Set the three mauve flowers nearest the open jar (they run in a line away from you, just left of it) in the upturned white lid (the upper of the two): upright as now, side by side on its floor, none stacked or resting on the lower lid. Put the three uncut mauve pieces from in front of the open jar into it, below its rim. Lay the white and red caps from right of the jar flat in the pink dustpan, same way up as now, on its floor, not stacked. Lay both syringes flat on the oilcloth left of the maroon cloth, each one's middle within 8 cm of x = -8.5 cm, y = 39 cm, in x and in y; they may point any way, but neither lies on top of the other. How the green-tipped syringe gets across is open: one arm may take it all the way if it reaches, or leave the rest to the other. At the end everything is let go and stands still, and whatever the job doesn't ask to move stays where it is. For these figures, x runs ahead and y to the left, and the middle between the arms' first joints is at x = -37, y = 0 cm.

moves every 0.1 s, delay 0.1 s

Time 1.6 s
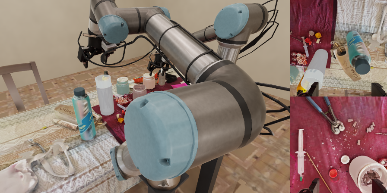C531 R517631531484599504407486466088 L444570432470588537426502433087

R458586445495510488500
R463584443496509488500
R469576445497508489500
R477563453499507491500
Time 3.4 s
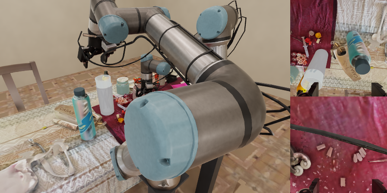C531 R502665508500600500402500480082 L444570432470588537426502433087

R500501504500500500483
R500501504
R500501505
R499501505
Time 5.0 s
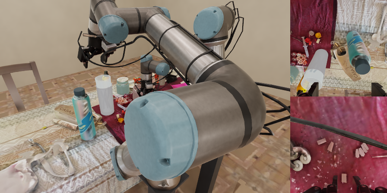C531 R502667511500600499402500479025 L444570432470588537426502433087

R500503502
R500504502
R500504502
R500503502
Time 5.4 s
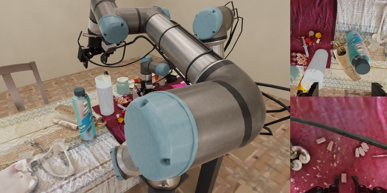C531 R502668512500600499402500479024 L444570432470588537426502433087

R501504501
R501504501
R501504500
R501504500
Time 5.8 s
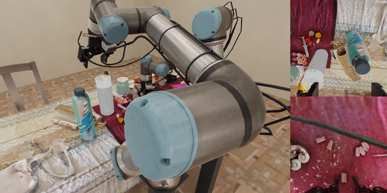C531 R502669512500600499402500479024 L444570432470588537426502433087

R501504500
R501504500
R501504500
R500504500
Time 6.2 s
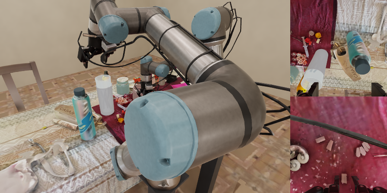C531 R502669512500600499402500479024 L444570432470588537426502433087

R500504500
R500504500
R501504500
R501505500
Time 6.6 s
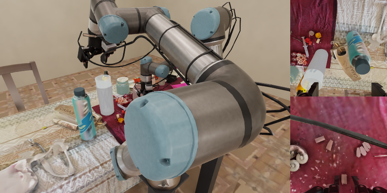C531 R502670512500600499402500479024 L444570432470588537426502433087

R501505500
R501505500
R501504500
R501504500
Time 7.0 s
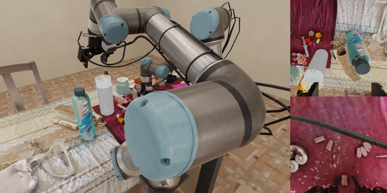C531 R502671512500600499402500479024 L444570432470588537426502433087

R501504500
R500504500
R500504500
R500503500
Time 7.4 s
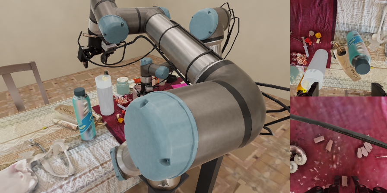C531 R502672512500600499402500479024 L444570432470588537426502433087

R501503500
R501503500
R501503500
R501504500
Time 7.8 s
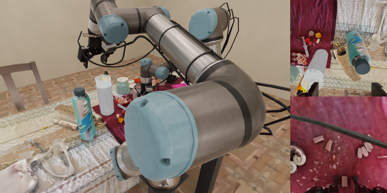C531 R502673512500600499402500479024 L444570432470588537426502433087

R501504500
R501504500
R500504500
R501504500
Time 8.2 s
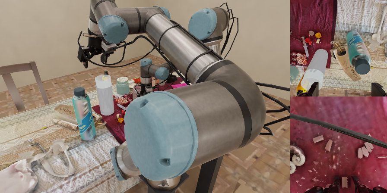C531 R501674512500600500402500479024 L444570432470588537426502433087

R500500500
hold
R500499500
R500498500
hold
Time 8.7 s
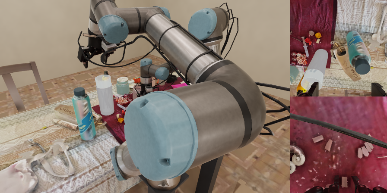C531 R502674512500600500402500479024 L444570432470588537426502433087

hold
R501499500
hold
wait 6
R500501500500500500477
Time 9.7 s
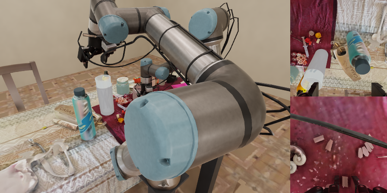C531 R502673512500600499402500479024 L444570432470588537426502433087

R500501500500500500477
R500501500500500500477
hold
R499500500500500500488
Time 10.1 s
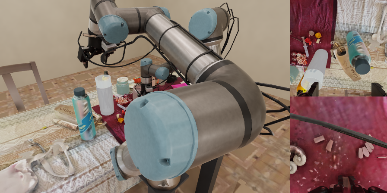C531 R502673512500600499402500479009 L444570432470588537426502433087

R500500500500500500492
R500500500500500500492
R500500500500500500492
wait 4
R500481500
R500463500
R499439502
R497421504
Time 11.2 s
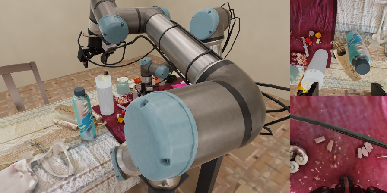C531 R502670512500600499402500479009 L444570432470588537426502433087

R491416516500493500492
R485417528500487500492
R479427539500481500492
R475437548500477500492
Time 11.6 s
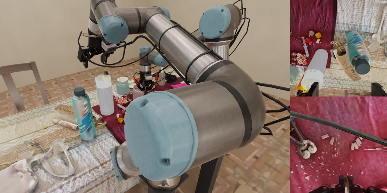C531 R499649516501600499404500473009 L444570432470588537426502433087

R480456539501481501492
R486472528500487500492
R492485516500492500492
R496492508500496500492
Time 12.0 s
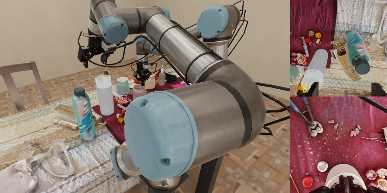C531 R495639525500600499409500459009 L444570432470588537426502433087

R498496504
R499498502
hold
hold
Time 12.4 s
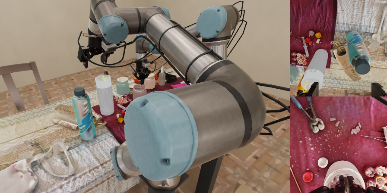C531 R494638526500600499410500457009 L444570432470588537426502433087

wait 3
R499504502500498500492
R495514509500492500492
R490526518500484500492
R486536526500477500492
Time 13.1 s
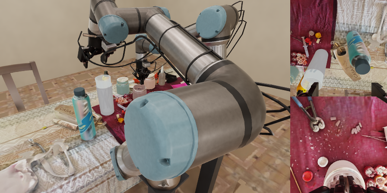C531 R494639527500600499411500455009 L444570432470588537426502433087

R484541529500474500492
R486536526500477500492
R490526519500484500492
R493516512501490500492
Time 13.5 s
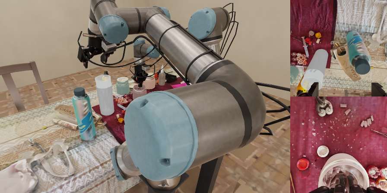C531 R490648533500600499421500439009 L444570432470588537426502433087

R496509507501495500492
R498504504
R499502502
hold
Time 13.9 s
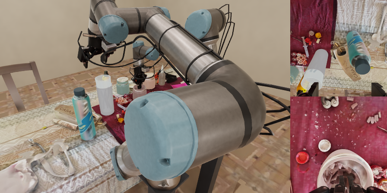C531 R489651535501600500425500434009 L444570432470588537426502433087

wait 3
R500502499
R500504499
R500505499
R500506499
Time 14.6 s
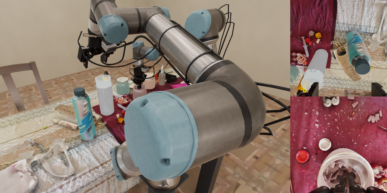C531 R489652536500600500425500434009 L444570432470588537426502433087

R500506499
R501506499
R501506499
R501505499
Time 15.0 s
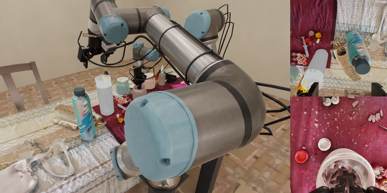C531 R489653536500600500425500434009 L444570432470588537426502433087

R501505500
R501505500
R501505500
R501505500
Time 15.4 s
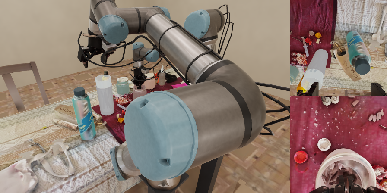C531 R489654536500600500425500434009 L444570432470588537426502433087

R501505499
R501505499
R501505499
R501505500
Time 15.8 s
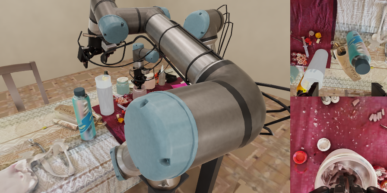C531 R489655535500600500425500434009 L444570432470588537426502433087

R501505500
R500504500
R500503500
R501502500
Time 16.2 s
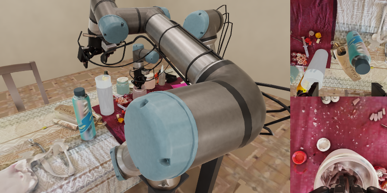C531 R489656536500600500425500434009 L444570432470588537426502433087

R501501499
hold
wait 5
R500499501500500501514
R500499501500500500507
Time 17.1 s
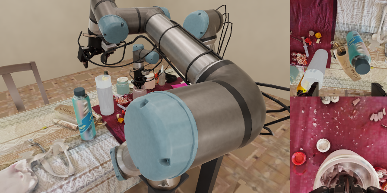C531 R489656535501600500425500434009 L444570432470588537426502433087

R499499501500500501507
R499499501500499500507
hold
hold
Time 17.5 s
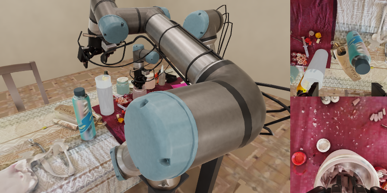C531 R489656535500600500425500434015 L444570432470588537426502433087

hold
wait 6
R501487499
R501473498
R508458488500505501500
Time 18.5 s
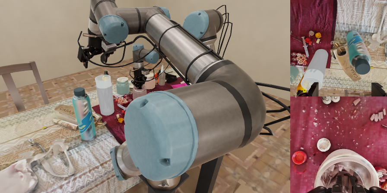C531 R489655535501600499425500433015 L444570432470588537426502433087

R515447479500509501500
R521449470500513501516
R525454464500515501516
R520468471500512500516
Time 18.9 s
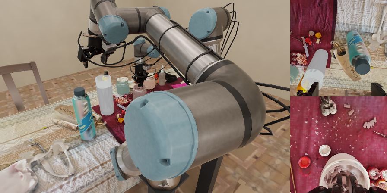C531 R493644530500600500420500439015 L444570432470588537426502433087

R514479479500509500516
R508488488500505500505
R504494493
R502497497
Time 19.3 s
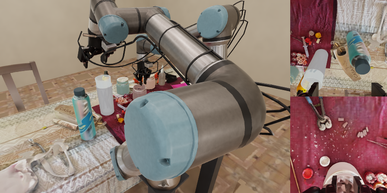C531 R496639526500600500417500445031 L444570432470588537426502433087

R501498498
hold
hold
hold
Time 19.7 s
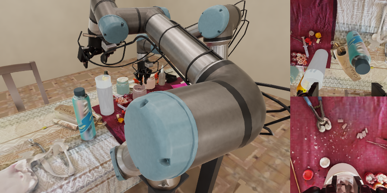C531 R496638525500600500416500446031 L444570432470588537426502433087

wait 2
R502505497
R508518487
R517536472
R528553455
R539567440
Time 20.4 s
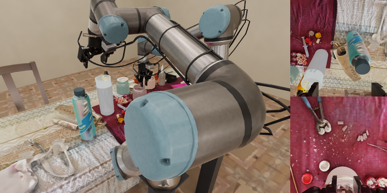C531 R499644521500600500416500445031 L444570432470588537426502433087

R548574429
R553573425
R552565429
R543549443
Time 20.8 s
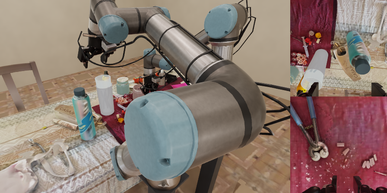C531 R510661504500600500416500445031 L444570432470588537426502433087

R530532461
R518519477
R509509488
R504504495
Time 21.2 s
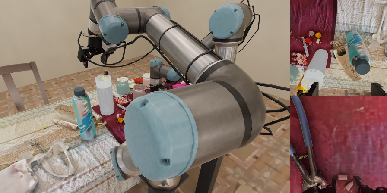C531 R517669495500600500416500445031 L444570432470588537426502433087

R502502498
hold
hold
hold
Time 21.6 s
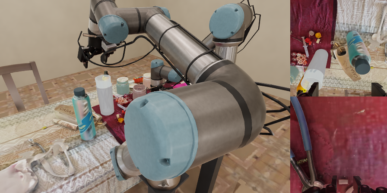C531 R517669494500600500416500445031 L444570432470588537426502433087

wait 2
R500501500
R501503500
R501504500
R502505500
R502506500
R502506500
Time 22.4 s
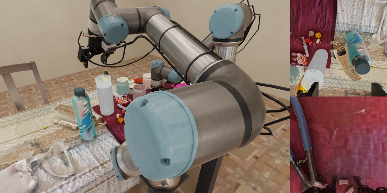C531 R518670494500600500416500446031 L444570432470588537426502433087

R502505500
R501505500
R501505500
R501505499
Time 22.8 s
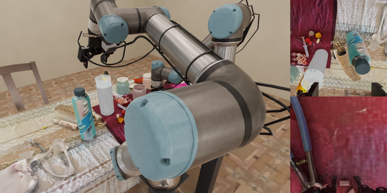C531 R518671494500600500416500446031 L444570432470588537426502433087

R501505499
R501505499
R501505499
R500505500
